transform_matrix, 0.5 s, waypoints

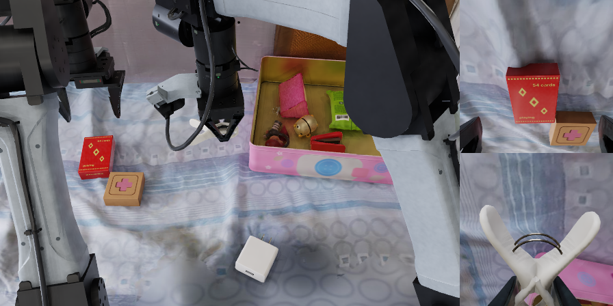R 301 52 107, -1 -5 -100, 100 8 -2, 24. L 368 284 91, -20 -2 -98, 7 -100 1, 84. Camera -156 51 548, 67 -2 -74, -2 -100 0
right matrix: -0.082 0.997 -0.012 0.301 0.996 0.082 -0.048 0.052 -0.047 -0.016 -0.999 0.107; gripper: 0.024
left matrix: 0.978 0.074 -0.196 0.368 0.071 -0.997 -0.023 0.284 -0.197 0.009 -0.980 0.091; gripper: 0.084

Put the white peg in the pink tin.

right matrix: 0.023 1.000 -0.014 0.337 0.997 -0.024 -0.079 -0.157 -0.079 -0.012 -0.997 0.117; gripper: 0.019
left matrix: 0.978 0.075 -0.195 0.368 0.072 -0.997 -0.024 0.284 -0.196 0.009 -0.981 0.091; gripper: 0.083
